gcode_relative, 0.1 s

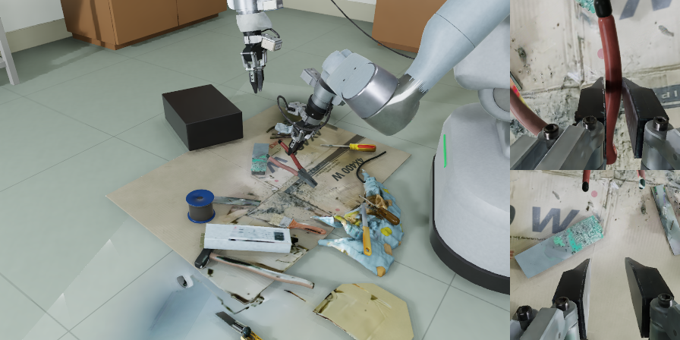R 553 -72 279, -15 17 -97, 20 97 14, 25. L 440 -40 106, 41 -2 -91, -49 -85 -19, 12. Camera 197 1084 791, 25 -80 -55, -95 -30 0

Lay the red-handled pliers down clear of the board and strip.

T1 G91 G1 X0.3 Y-0.7 Z0.0 A-0.2 B-0.1 C0.1 S26.0
T2 G91 G1 X-8.1 Y1.0 Z-9.1 A0.4 B4.1 C0.6 S0.0
